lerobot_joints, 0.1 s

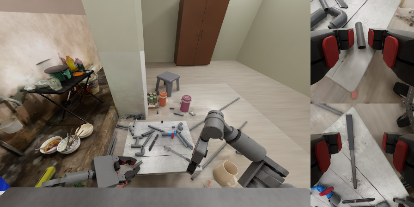R joints 139 -88 38 88 44 -114 2, 444 -252 64, -3 2 -100, -84 54 3, 106. L joints -76 -41 151 -118 13 22 -27, 440 146 24, 39 -63 -67, -87 -50 -3, 45. Torso joints 189. Base. Camera 134 1 847, 78 1 -63, 0 -100 -1
{"right_j1.pos": 138.7, "right_j2.pos": -87.6, "right_j3.pos": 37.8, "right_j4.pos": 87.5, "right_j5.pos": 43.8, "right_j6.pos": -114.2, "right_j7.pos": 2.4, "right_grip.pos": 100, "left_j1.pos": -75.9, "left_j2.pos": -41.1, "left_j3.pos": 151.5, "left_j4.pos": -118.0, "left_j5.pos": 12.6, "left_j6.pos": 22.1, "left_j7.pos": -26.5, "left_grip.pos": 42, "t1.pos": 188.9, "forward.pos": 0.0, "left.pos": 0.0, "turn_left.pos": 0.0}

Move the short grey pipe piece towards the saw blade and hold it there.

{"right_j1.pos": 138.7, "right_j2.pos": -87.6, "right_j3.pos": 37.8, "right_j4.pos": 87.5, "right_j5.pos": 43.8, "right_j6.pos": -114.2, "right_j7.pos": 2.4, "right_grip.pos": 100, "left_j1.pos": -75.9, "left_j2.pos": -41.1, "left_j3.pos": 151.5, "left_j4.pos": -118.0, "left_j5.pos": 12.7, "left_j6.pos": 22.1, "left_j7.pos": -26.5, "left_grip.pos": 38, "t1.pos": 188.9, "forward.pos": -0.2, "left.pos": 0.0, "turn_left.pos": 0.0}
